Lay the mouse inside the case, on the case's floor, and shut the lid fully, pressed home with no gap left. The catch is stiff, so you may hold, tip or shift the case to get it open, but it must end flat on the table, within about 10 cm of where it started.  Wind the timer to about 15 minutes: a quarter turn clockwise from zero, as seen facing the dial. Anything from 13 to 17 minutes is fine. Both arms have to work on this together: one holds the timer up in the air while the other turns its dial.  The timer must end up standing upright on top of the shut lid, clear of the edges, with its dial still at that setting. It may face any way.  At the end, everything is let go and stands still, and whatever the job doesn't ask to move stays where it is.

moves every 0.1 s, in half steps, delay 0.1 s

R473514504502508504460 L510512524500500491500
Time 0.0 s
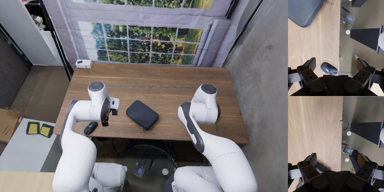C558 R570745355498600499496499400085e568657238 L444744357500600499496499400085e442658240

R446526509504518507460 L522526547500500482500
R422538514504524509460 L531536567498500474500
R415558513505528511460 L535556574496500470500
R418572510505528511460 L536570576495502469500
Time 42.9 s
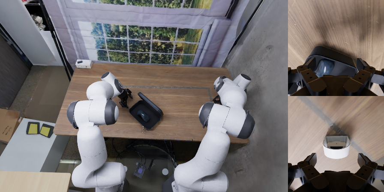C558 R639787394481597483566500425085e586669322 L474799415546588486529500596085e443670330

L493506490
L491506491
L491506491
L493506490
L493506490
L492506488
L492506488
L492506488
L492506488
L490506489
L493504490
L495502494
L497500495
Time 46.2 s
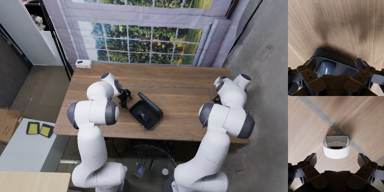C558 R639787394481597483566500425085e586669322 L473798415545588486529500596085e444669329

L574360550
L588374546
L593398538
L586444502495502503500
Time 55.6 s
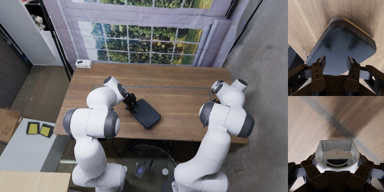C558 R635797391476595481564501423077e587671324 L485786399551585488524499597046e447658313

L500492491
L500494496
hold
hold
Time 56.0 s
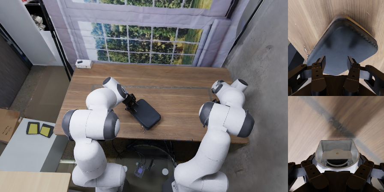C558 R635796391476595482563501423077e587671324 L485785398552585489521500598046e447658311

hold
hold
R480464501498502505490 L501456502501490493500
R461430502496506511490 L503410501502480486500
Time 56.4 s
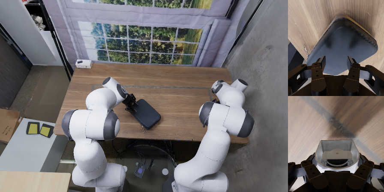C558 R635796391476595482563501423077e587671323 L485784398552584489520500598046e447657310

R434428502496510511490 L500384496500476482500
R414438503496514511490 L497376486500478482500
R401456498496514509490 L494382479500478482500
R420478493496512506490 L494418479498484487500
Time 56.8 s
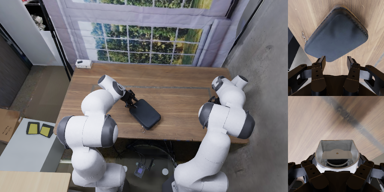C558 R627788392470593480560503420077e585668321 L486770399560580497509498600046e446654302

R418488488496512506490 L493426477498484487500
R414488485497512508490 L494424479497484486500
R402484484496514509490 L495414480496482484500
R423484485496512506490 L492432484496486488500
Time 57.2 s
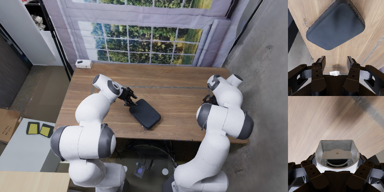C558 R615786393465591480557503418077e582666319 L486757397566575502499497600046e445651291

R418482488498512505490 L504460476498486487500
R413480488499512507490 L515492468497484486500
R402480487497514508490 L526514458496482484500
R424482487498512505490 L519518466497486490500
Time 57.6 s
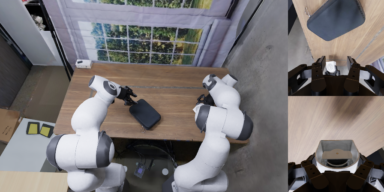C558 R603785393460590480553504415077e579664317 L487750394571570507490499600046e444650284

R421482486496512506490 L513516480501492497500
R417482486496512506490 L504508494505496502500
R406480487497514508490 L502504504506498504500
R426484486498512505490 L501502506506500504500
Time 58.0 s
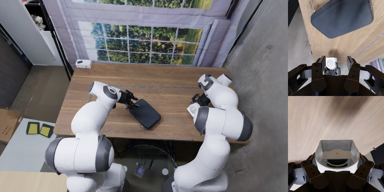C558 R592783393456587480549505413077e577662315 L489752390574567509485502599046e444650281

R423482485498512505490 L501504506506502504500
R419482487496512506490 L501504506504502504500
R409482488496514506490 L501506506504502504500
R428484487497512504490 L501506506504502504500
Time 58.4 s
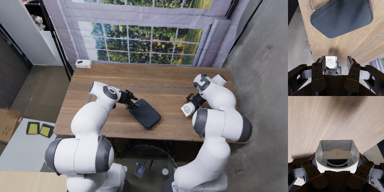C558 R580782393451585480545505411077e575661312 L489752390574567510485502599046e444650280

R424484487497512504490 L501506506504502504500
R420484488497514504490 L501506506504502504500
R410484489498516505490 L501506506504502504500
R432488489499512503490 L500506504
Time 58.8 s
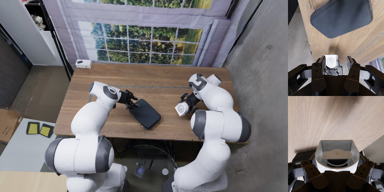C558 R568780393446582480540504409077e573660311 L489752390573567510485502599046e444650280

R430488490499512503490 L500504504
R426488490499514503490 L499504503
R413486492497516504490 L496504502
R433488491498512501490 L496504502
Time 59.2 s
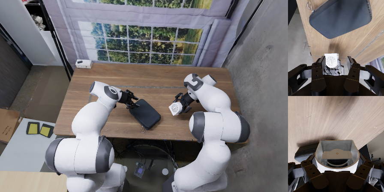C558 R556778393442579481536504407077e571659309 L489752390573568510486500599046e445650280

R430488490498512501490 L496504502
R427488492499514503490 L496502502
R416486493500516504490 L496502502
R436490492501514502490 L496502502
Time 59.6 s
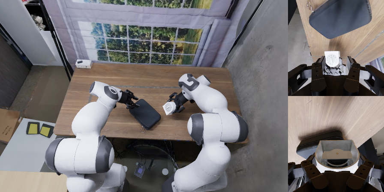C558 R544777393438576482532503405077e569658308 L489752391573568510486500599046e445650280

R432490489498514501490 L496502502
R428488489498514501490 L496502502
R417486490497516504490 L496502502
R437488491498514501490 L498502501
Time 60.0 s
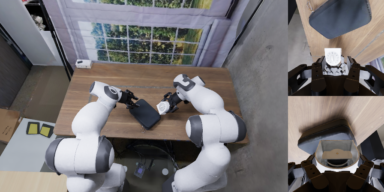C558 R533775393435574483528503404077e567658307 L489752391573568511486500599046e445650280

R433488491498514501490
R431488492498514501490
R425488493497516504490
R437490491498514501490
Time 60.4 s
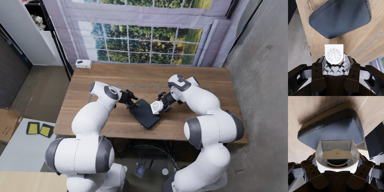C558 R521773393431571485523502403077e565658307 L489752391573568511486500599046e445650280

R446492491498512501490
R455492491499512498490
R462492492499512498490
R467494492499510498490
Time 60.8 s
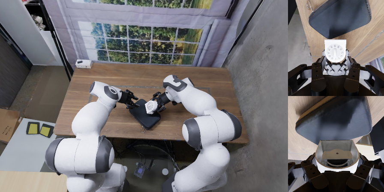C558 R512772393429569486520501402077e563658306 L489752391572568511486500599046e445650280

R473494491499510498490
R478496491501508497490
R483496493501508497490
R483496493501508497490
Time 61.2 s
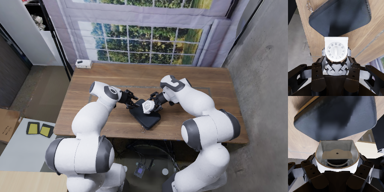C558 R507772393427567487518500402077e562658306 L489752391572568511486500599046e445650280

R485496492501508497490
R485498492501508497490
R489498492500508496490
R496500491500506496490
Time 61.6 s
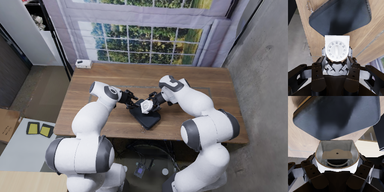C558 R504771393426566488517501401077e562658306 L489752391572568510486500599046e445650281

R500500491500506496490
R503500492500506496490
R504500494500506496490
R504500494500506496490
R504500494500506496490
R504500494502506495490
R504500494502506495490
R503500492502506495490
R503500492500504496490
R503500492500504496490
R503500492500504496490
R503500492500504496490
R503500492500504496490
R503500492502504495490
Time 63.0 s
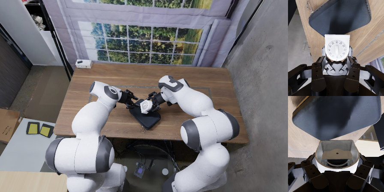C558 R503771393426567488516500401077e561657306 L489752391572568510486500599046e445650281

R503498492
R504496494
R504496496
R505498497
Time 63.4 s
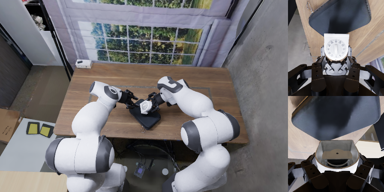C558 R503771393427568489514500401077e561657305 L489752391572568510486500599046e445650281

R506498499
R504500500
hold
hold
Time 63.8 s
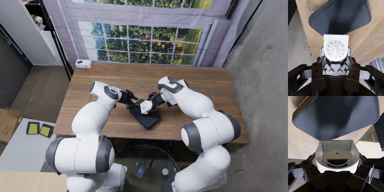C558 R504771393428568490514500401077e562657304 L489752391572568510486500599046e445650281

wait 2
L521522501
L541544502
L561562505
L559558506
L554552509
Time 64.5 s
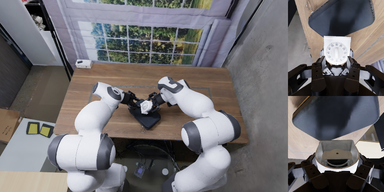C558 R504771393427568490514500401077e562657304 L493757390572569509487501599046e446650284

L547542512504496496500
L536528513504496496500
L529520512505496497500
L519512511505496497500
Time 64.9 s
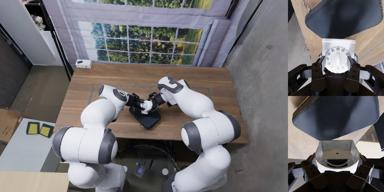C558 R504771392428568490514500401077e562657304 L499764391572569508487502599046e447651290

L514504511505496497500
L511500508505496497460
L510500506504496498460
L510500506504496498460
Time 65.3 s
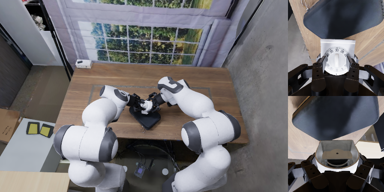C558 R504771392428568490514500401077e562657304 L500765391572569509487501599039e447651291

L510500506504498498466
L511500504504498498475
L510502502504498498484
R497498499 L508502503504498498491
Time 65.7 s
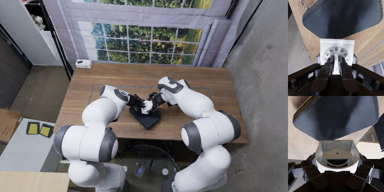C558 R504771393428569490514500401077e562657304 L500765392572569509487501599009e447651291

R496498497 L508502503504498498491
R496498497 L508502503504498498491
R496498497 L508502503
R496498497 L508502503
R496498497 L508502503
R495498498 L507502501
R494498496 L504502500528522502491
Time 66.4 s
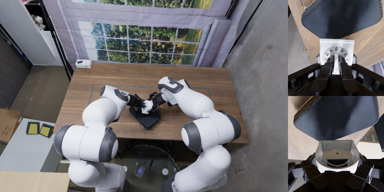C558 R505771393428569491513500401077e562657304 L501765392572568510487500599009e447651291

R491498496 L504502498553548507491
R491498496 L502502499580574512491
R490498494 L501502497594588513491
R488498495 L501502497604598515491
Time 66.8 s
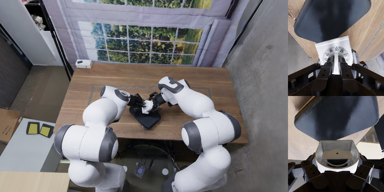C558 R505771393428569491513500401077e562657304 L501765392572568511511473595009e447651291

R488498495 L501502497606602516491
R490498494 L501502497602598516491
R490498494 L503502496598592516491
R490498494 L503502496580576512491
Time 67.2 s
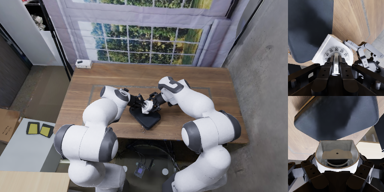C558 R505771393428569491513500401077e562657304 L501764393572568511554434552009e447651291

R490498494 L502502495564562511491
R490498494 L502502495539540507491
R490498494 L502502495522522504491
R490498494 L502502495510512502527
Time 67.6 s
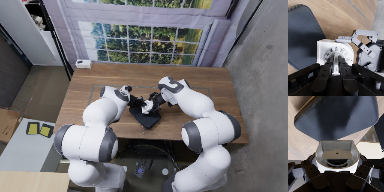C558 R505771393428569491513500401077e562657304 L501764393572568512567427512009e447651291

R490498494 L500502496504506503527
R490498494 L500502496501504502526
R492498497 L502502495500502500518
R496498500 L502502495500502500509
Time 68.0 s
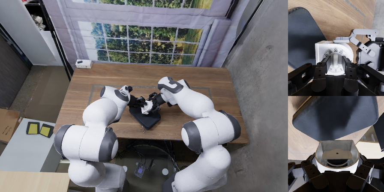C558 R504771392428569490514500401077e562657304 L501764393572568512568427508031e447651291

L502500495
R502498504 L502500495
R502498504 L502500495
R502498504 L502500495
R502498504 L502500495
R502498504 L502500495
R502498504 L502500495
R502498504 L476476492
R502498504 L449450488
R502498504 L422426483
R505498506 L404406474
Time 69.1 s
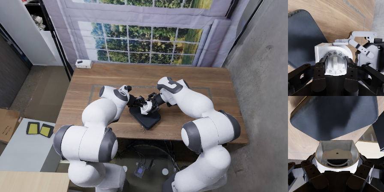C558 R503771392428568489515500401077e562657304 L499763393572568513568427507036e447651290

R508498507 L423422471
R508500507 L451446469494502501500
R510500506 L477474467492502502500
R509500504 L489492465490502503500
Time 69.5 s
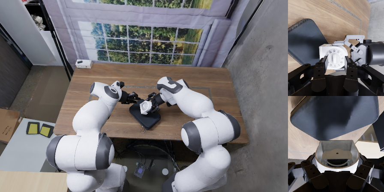C558 R503771392428568489515500401077e562657304 L489753394573567514567426505036e444650283

R506500504 L490498467490502503500
R506500504 L491498469492502502500
R506500504 L492494470492504502500
R506500504 L491494473492504502500
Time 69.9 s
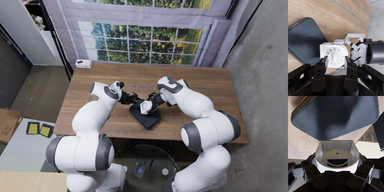C558 R503771392428568489515500401077e562657304 L489753393573567514567426506036e444650282

R505502502 L491492473492504502500
L491492473492502502500
L491492473492502502500
L491492473492502502500
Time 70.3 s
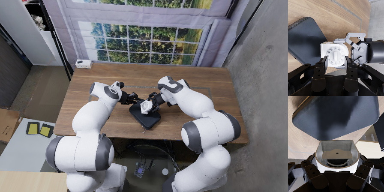C558 R504771393428568490514500401077e562657304 L489753393573567514567426506036e444650282

L491492473492502502500
L491492473492502502500
L491492478495502503500
L490494485
L491496491
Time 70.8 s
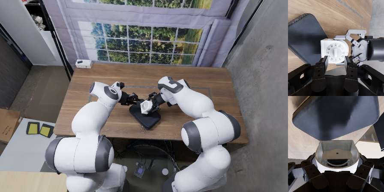C558 R504771393428568490514500401077e562657304 L489752391572568511568427507036e444650281

L495498494
L496500496
L496502497
L496502497
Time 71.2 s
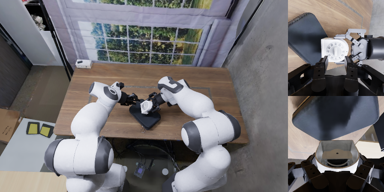C558 R504771392428568490514500401077e562657304 L488752390572568511568427507036e444650280

L496500497
L495500498
L495500498
L495500498
R497506504502500490490 L466496499
R496512506503500479490 L436490498
R496516504503500470490 L420486500
R491518500504500462490 L407482502
R489516501502500459490 L406480505
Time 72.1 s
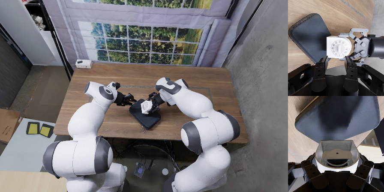C558 R504773394433574492514502401077e561657304 L480751389572569511568428509036e443650279

R489512501503500461490 L413480505
R492510502503502461490 L412480508
R494512505504502460490 L411482509504504498500
R495512507503502461490 L414482512504504498500
